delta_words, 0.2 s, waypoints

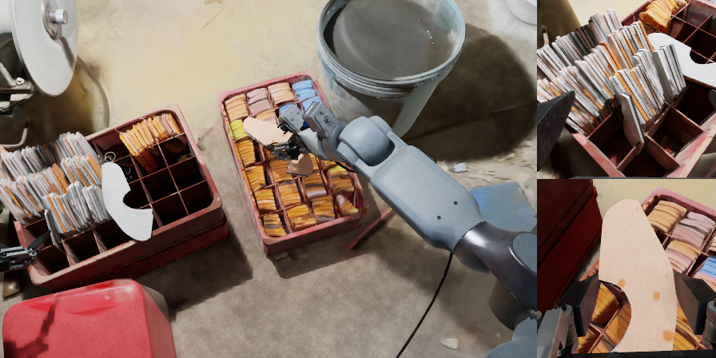R 14 1088 526, -54 74 40, 60 0 80, 60. L -445 948 290, 30 59 75, 92 1 -38, 101. Camera 1330, 0 93 36, 100 0 0

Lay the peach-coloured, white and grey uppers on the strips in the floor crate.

R right 21 down 50 away 7 cw 2 tipright 1 close 41
